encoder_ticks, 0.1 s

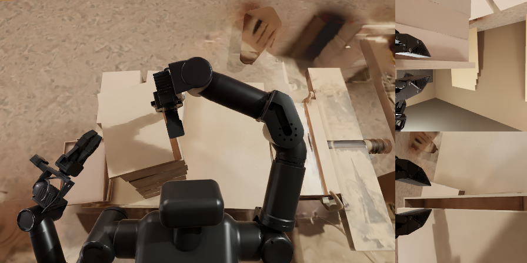R joints 57 -170 -87 -78 -7 -38 84, 446 90 555, 33 10 -94, -28 96 1, 46. L joints 38 28 58 -122 164 50 26, 346 365 504, 86 -51 1, -1 1 100, 36. Camera 1 -33 1341, 40 2 -91, 2 -100 -1
2694,116,1061,1159,1973,1621,3004,46,2477,2368,2707,657,3910,2620,2342,36

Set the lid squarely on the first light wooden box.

2694,116,1061,1159,1973,1621,3004,46,2492,2375,2710,656,3911,2616,2334,0
